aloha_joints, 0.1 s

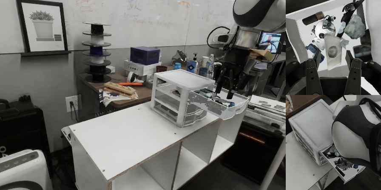R joints 14 10 -27 -123 13 130 -95, 543 -94 159, 0 11 -99, 96 -28 -3, 53. Camera 272 515 393, 70 -59 -40, -61 -79 7
[0.245, 0.174, -0.465, -2.148, 0.233, 2.262, -1.665, 0.60]

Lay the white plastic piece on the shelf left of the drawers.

[0.235, 0.185, -0.452, -2.159, 0.283, 2.288, -1.719, 0.60]
